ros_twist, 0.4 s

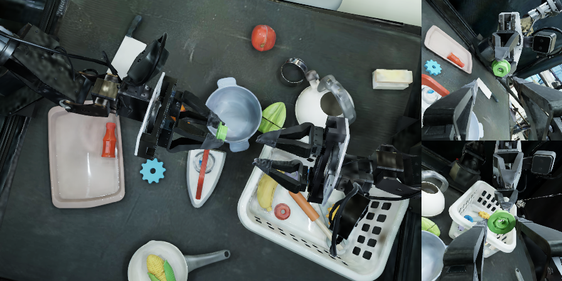R 72 6 223, 2 99 -11, 82 5 57, 31. L 85 79 228, 7 -99 -11, -58 -13 81, 44. Camera 171 14 753, -16 -3 -99, -23 97 1

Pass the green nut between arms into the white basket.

right_twist: {linear: {x: 0.020, y: 0.009, z: 0.018}, angular: {x: 0.11, y: -0.01, z: 0.01}}
right_gripper: {position: 0.027}
left_twist: {linear: {x: 0.002, y: -0.021, z: 0.017}, angular: {x: -0.15, y: 0.02, z: -0.09}}
left_gripper: {position: 0.044}
